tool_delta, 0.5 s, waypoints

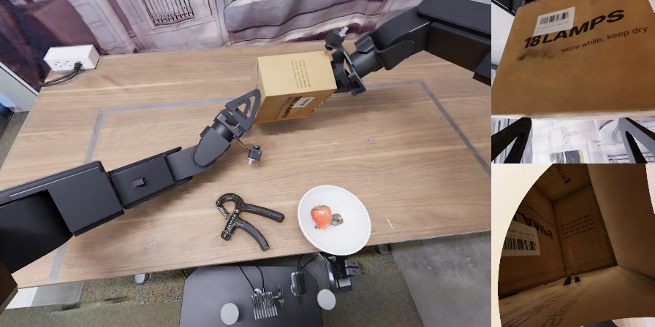R 178 377 416, -69 72 -4, -1 4 100, 4. L 13 362 373, 64 -34 69, -19 79 58, 91. Base. Camera 501, 0 87 49, 100 0 0

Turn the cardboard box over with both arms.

R529504500501505495499 L508492509518524530501 B500500500
